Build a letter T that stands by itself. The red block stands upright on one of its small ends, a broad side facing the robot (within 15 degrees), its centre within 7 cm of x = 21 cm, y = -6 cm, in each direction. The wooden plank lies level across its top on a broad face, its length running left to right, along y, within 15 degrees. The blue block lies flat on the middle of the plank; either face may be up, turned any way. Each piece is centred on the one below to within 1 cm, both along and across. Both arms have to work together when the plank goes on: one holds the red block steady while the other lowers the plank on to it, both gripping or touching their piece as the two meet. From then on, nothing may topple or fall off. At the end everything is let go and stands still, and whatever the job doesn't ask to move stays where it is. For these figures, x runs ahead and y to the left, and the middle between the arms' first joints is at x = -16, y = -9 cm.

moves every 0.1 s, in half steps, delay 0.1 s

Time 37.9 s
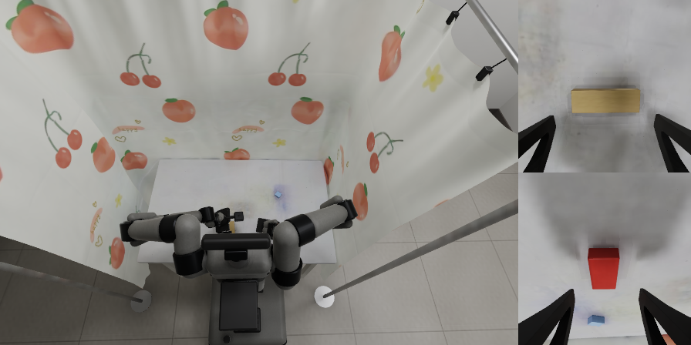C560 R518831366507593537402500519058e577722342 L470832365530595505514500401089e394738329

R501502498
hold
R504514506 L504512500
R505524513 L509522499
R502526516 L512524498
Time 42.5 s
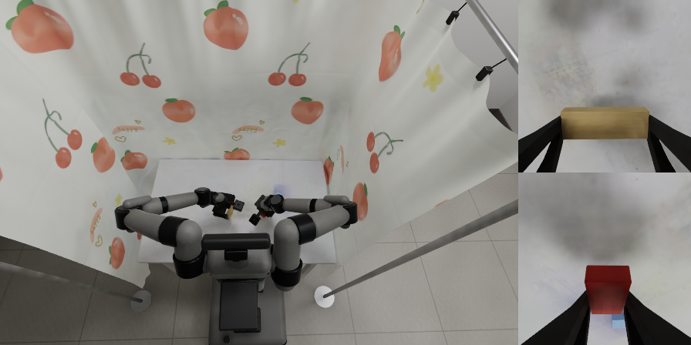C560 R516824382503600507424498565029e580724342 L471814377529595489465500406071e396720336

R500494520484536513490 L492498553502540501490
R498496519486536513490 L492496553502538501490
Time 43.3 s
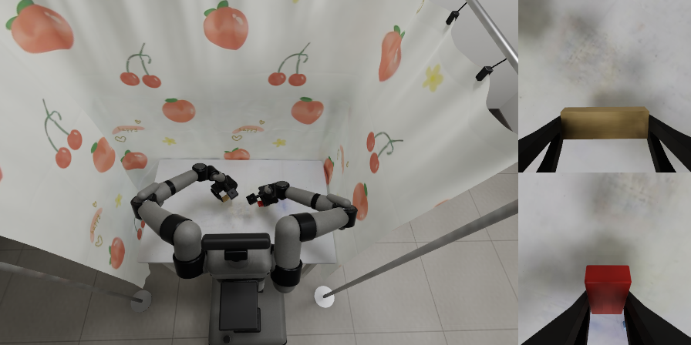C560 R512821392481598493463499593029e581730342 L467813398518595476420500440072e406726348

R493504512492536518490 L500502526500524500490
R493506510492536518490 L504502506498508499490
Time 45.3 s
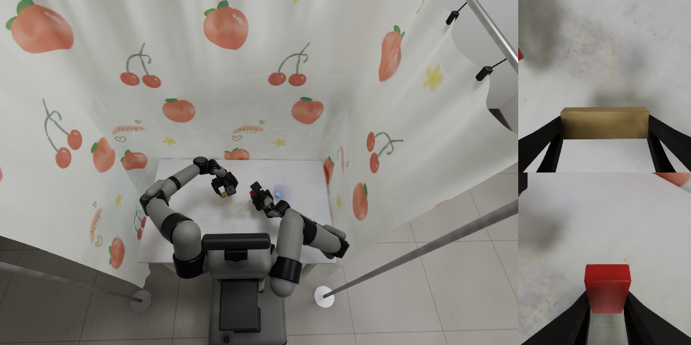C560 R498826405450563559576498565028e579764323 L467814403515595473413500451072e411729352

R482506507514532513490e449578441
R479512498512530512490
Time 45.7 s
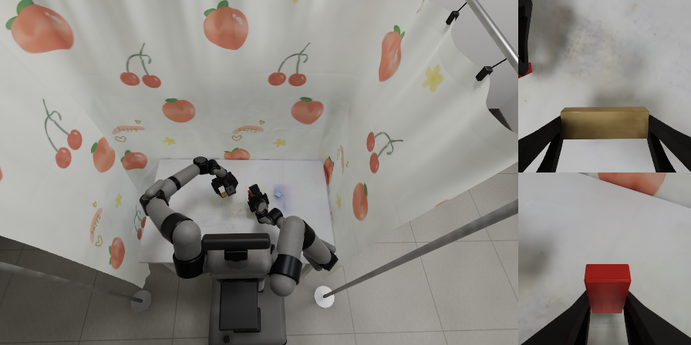C560 R496826408461552576588498547028e569778312 L467814403515595473413500451072e411729352

R484518497512530512490
R476516494511526511490
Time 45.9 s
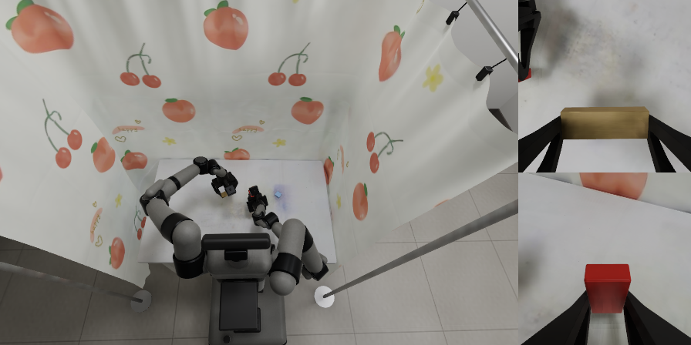C560 R495828409469547582593498537028e560785305 L467814403515595473413500451072e411729352

R487512499507516505490e426530453
R497510501505512504490
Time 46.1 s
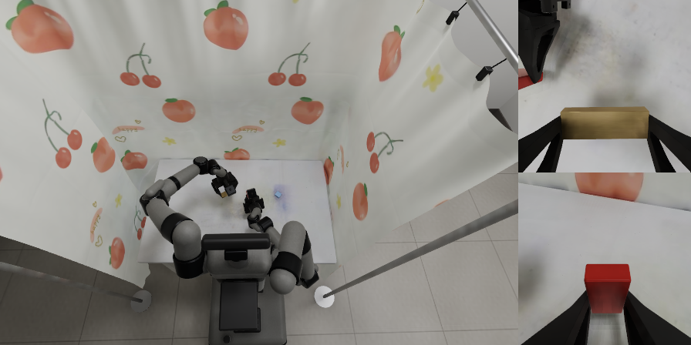C560 R493829408474543586596499529028e552789300 L467814403515595473413500451072e411729352

R496510498505508504490
R498510499506508502490e455512472
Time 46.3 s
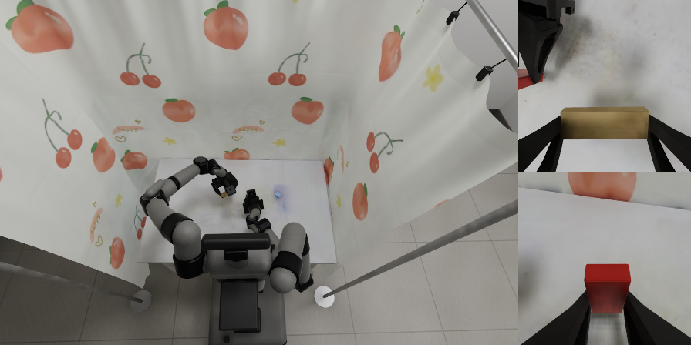C560 R493830408477541588597500526028e547791297 L467814403515595473413500451072e411729352

R501510498504508500490e447512466
R493512497503508503490
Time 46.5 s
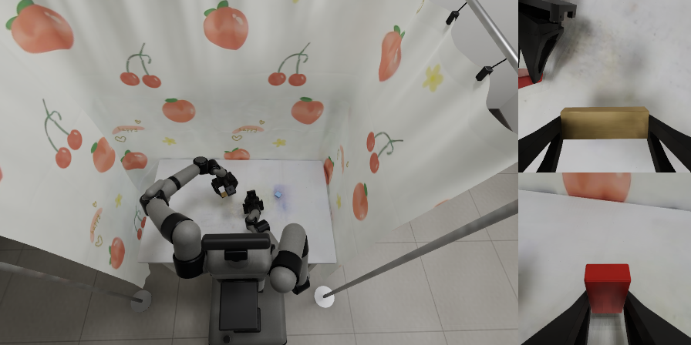C560 R494831409480540590597498522028e543792295 L467814403515595473413500451072e411729352

R492512499505506504490
R497506501
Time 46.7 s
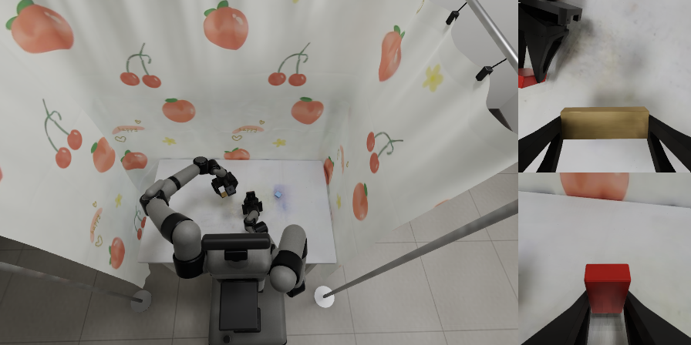C560 R493832408482538591598499520028e540793293 L467814403515595473413500451072e411729352

Re467504480
Re469504480
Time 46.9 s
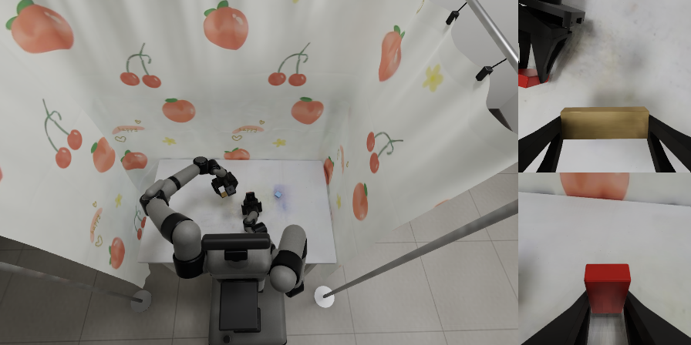C560 R493833408483537591598499519028e538793292 L467814403515595473413500451072e411729352

R495500496
R494498498
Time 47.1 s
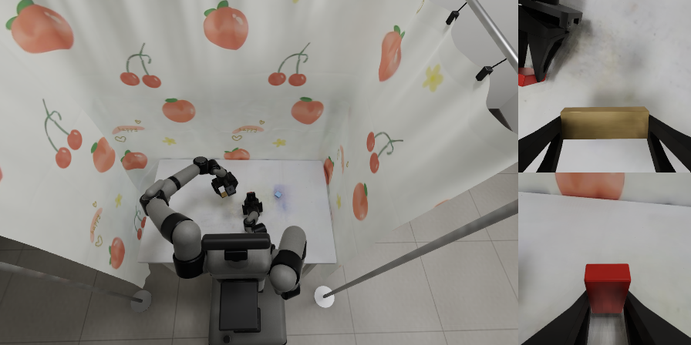C560 R494834408484537591598499518028e535793290 L467814403515595473413500451072e411729352

R494496499
R496496500
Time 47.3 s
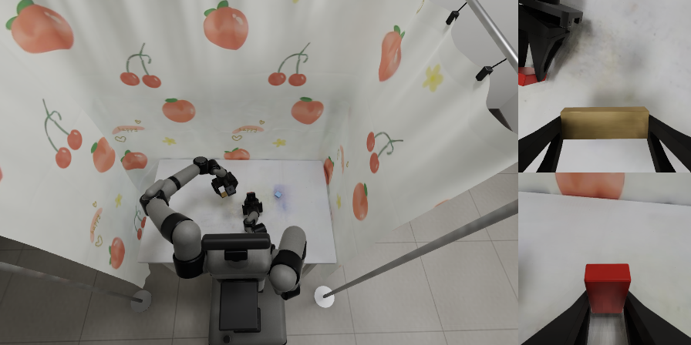C560 R494834408484537591598499518028e535793290 L467814403515595473413500451072e411729352

R496498500
hold
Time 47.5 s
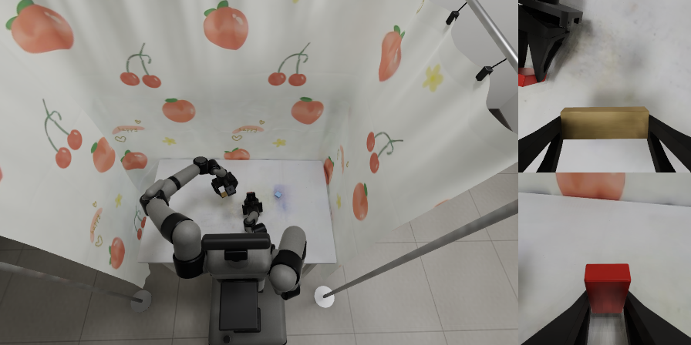C560 R494833408483537591598499518028e535793290 L467814403515595473413500451072e411729352

hold
R499504497 L515502504500508500490
R500508496 L529502508502514501490
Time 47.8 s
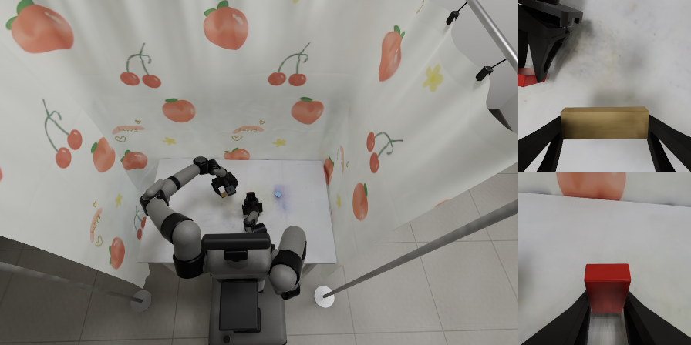C560 R494833408483537591598499518028e535793290 L467814403515595473412500452072e411729352

R500508496e486500492 L526502505502512501490e520508513
R501510498e485500494 L538502508500518500490
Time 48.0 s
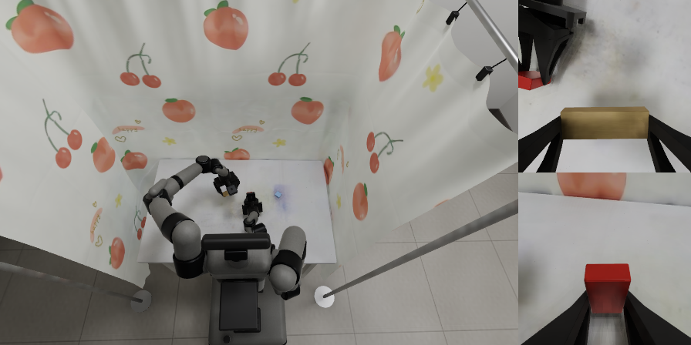C560 R493834408483537591598499519028e535793290 L470814403513595473410500456072e414730354

R504512500 L548506516499526502490
R509516499 L563508516500530500490
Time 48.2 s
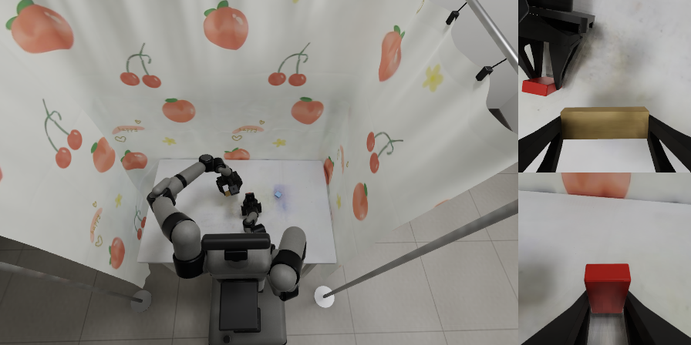C560 R492834408482538591598500520028e533793289 L472815405511595471407499462072e417732356

R506518496 L574508510501532498490
R505514498 L545506506501518498490
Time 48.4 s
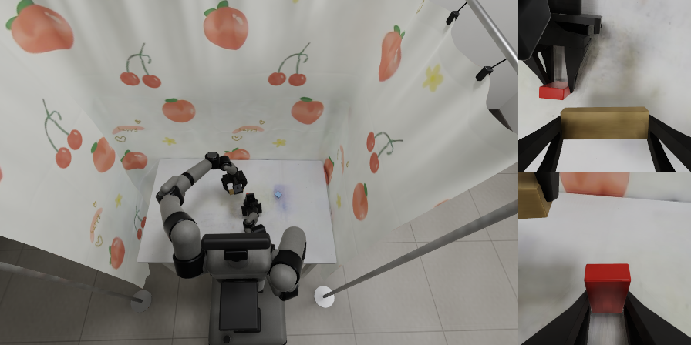C560 R493835408482537591598500519028e533793289 L479815406508595470404499473072e424734359

R505510498 L534510506500512500490e549494517
R505510498 L527514507499512502490e554492517
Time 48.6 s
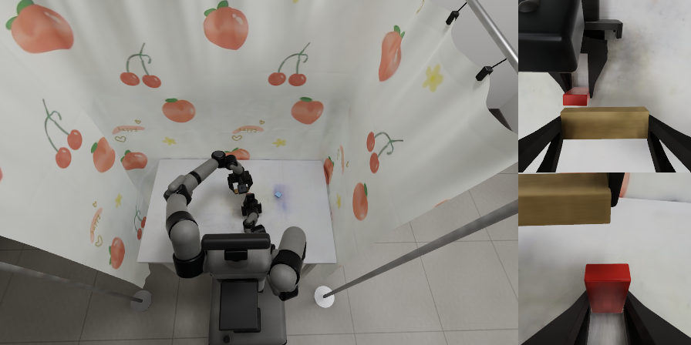C560 R493835408482537591598500519028e533793289 L484816407507595469402500478072e430736361

R505510498 L533510510502512501490
R505510498 L537500505503512497490
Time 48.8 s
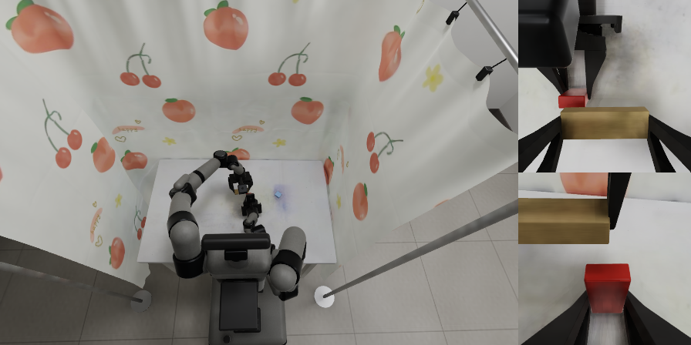C560 R493835408482537591598500519028e533793289 L485818407505595468402498481072e434735363

R506510496 L524506504
R506510496 L513514501
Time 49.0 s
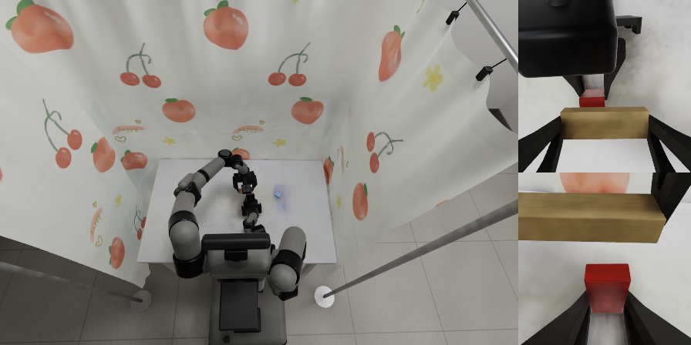C560 R493835408482536591598500519028e533793289 L489818408505595470401500486072e438736364

R506510496 L509516499e524494504
R503508497 L511512500e524492504
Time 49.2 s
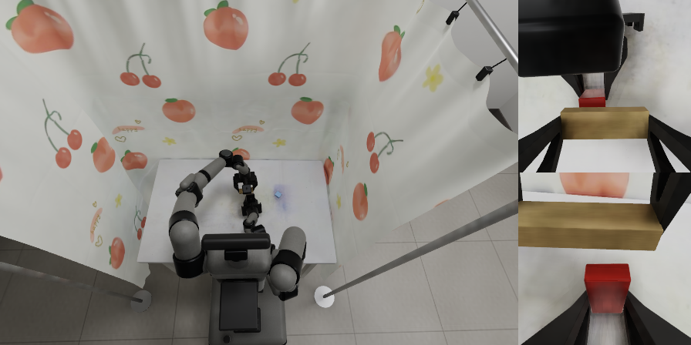C560 R493835408482536592598500519028e533793289 L490820408504595469401500485072e440736364

R503508497 L513506501
R503508497 L514502504
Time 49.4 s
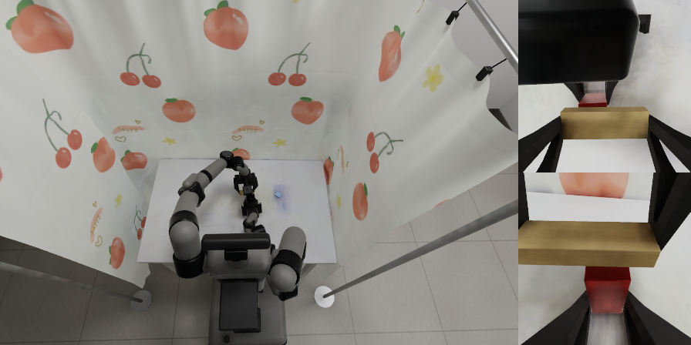C560 R493835408482536592598500519028e533793289 L490821407504595469401499485072e442736364

R503508497 L512504503
R503508497 L509506504
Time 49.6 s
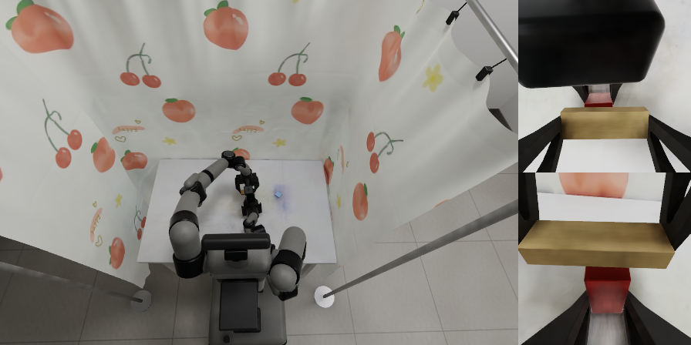C560 R493835408482536592598500519028e533793289 L492821408504595469401499485072e443736364

R502506496 L506506502
R503508497 L504504500
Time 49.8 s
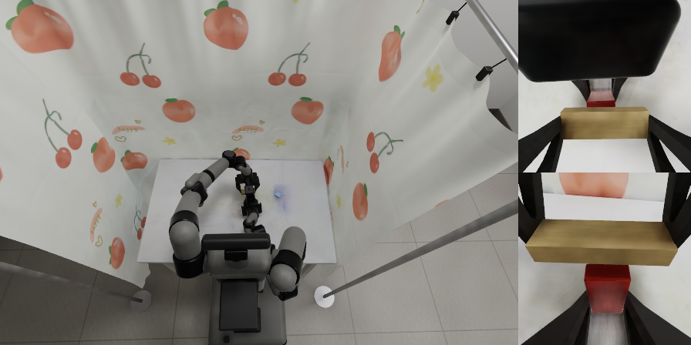C560 R493835408482536592598500519028e533793289 L492822408504595470401499485072e444736364

R503506497
R503506497
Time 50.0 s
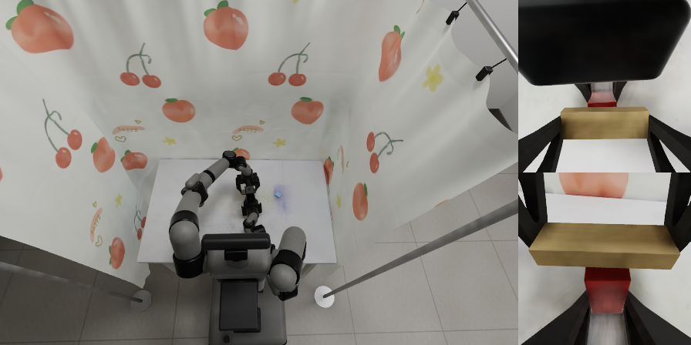C560 R493835408482536592598500519028e533793289 L492822408504595470401499485072e444736364

R503506497
R502506496
R502506496
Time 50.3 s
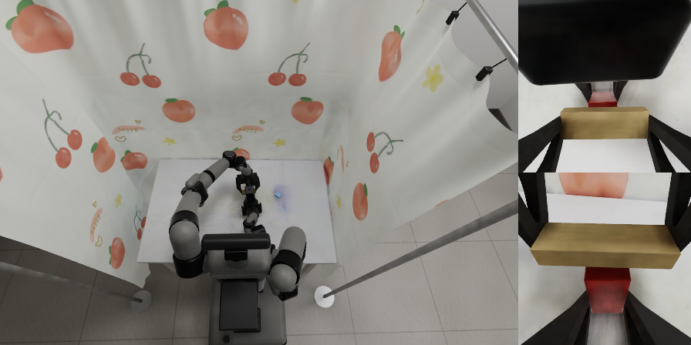C560 R493835408482536592598500519028e533793289 L492822408504595470401500485072e444736364

R502506496
R502506496
R502506496
R502506496
R502506496
R502506496
R502506496
R502506496 L502506494
R502506496 L502510490
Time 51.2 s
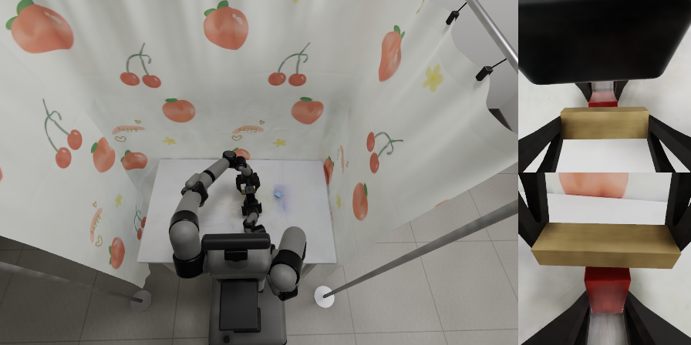C560 R493835408482536592598500519028e533793289 L493822408504595470401500485072e444736364

R502506496 L502510490
R502506496 L498512495
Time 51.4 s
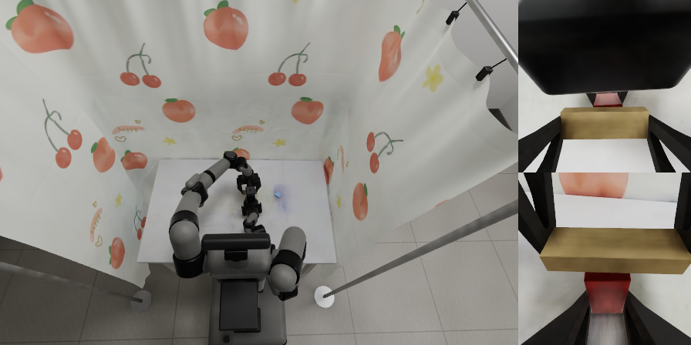C560 R493835408482536592598500519029e533793289 L494822408505595470401501486072e444737364

R502506496 L494514498
R502506496 L496512498
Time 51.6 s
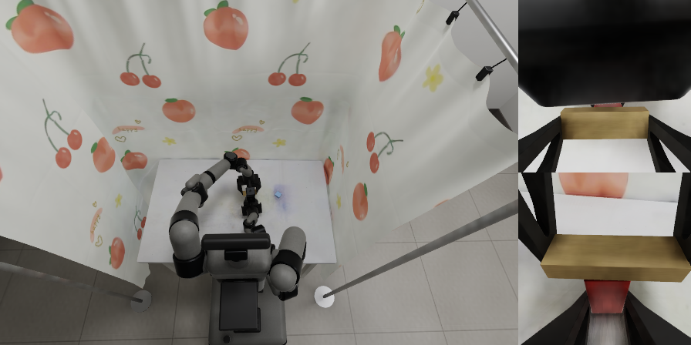C560 R493835408482536592598500519029e533793289 L493824407504595470401500486072e444737364

R502506496 L497508497
R502506496 L499506497
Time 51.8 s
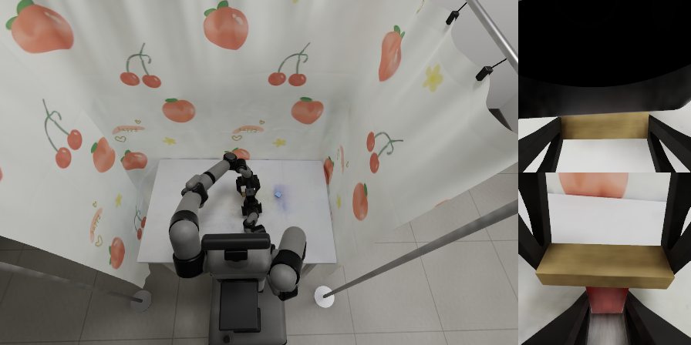C560 R493835408482536592598500519029e533793289 L493825407504595470401500485071e444738364

R502506496 L493510495
R502506496 L495510496
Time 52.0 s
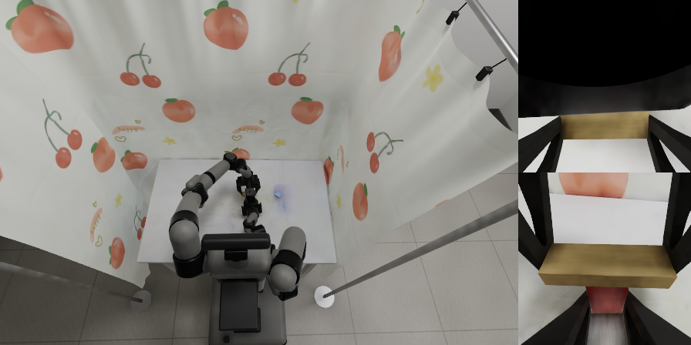C560 R493835408482536592598500519029e533793289 L493825407505595470401500485071e444738364

R502506496 L495510496
R502506496 L496508494
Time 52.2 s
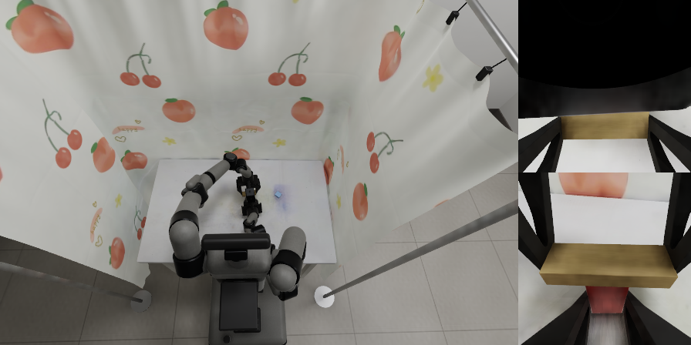C560 R493835408483536592598500519029e533793289 L493825407505595470401500486071e444738364

R501506498 L494510493
R502506496 L498508495
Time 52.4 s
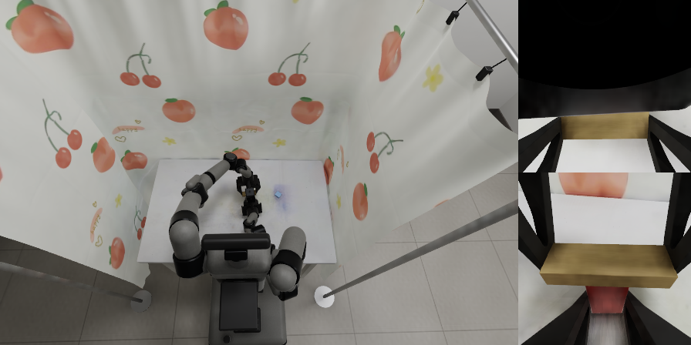C560 R493835408483536592598500519029e533793289 L493825407505595471401501486071e444738364

R502506496 L495508496
R502506496 L497506497
R501506498 L497506497
R502506496 L496508494
R502506496 L496508494
R502506496 L497506497
R502506496 L495506496
R501506498 L496508494
R501506498 L497506497
R501506498498502499531 L495508496499500502520
R502506496498502499531 L497506497499500502520
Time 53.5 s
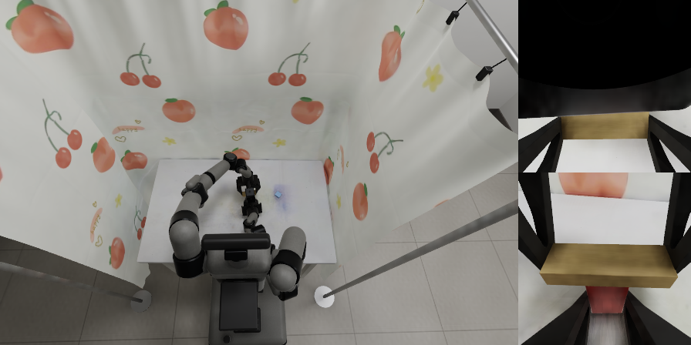C560 R493836408483537591598500519033e533793289 L493825407505595470401501486074e444738364

R497496501500500500521 L497504497497500501514
R491482507 L498496504
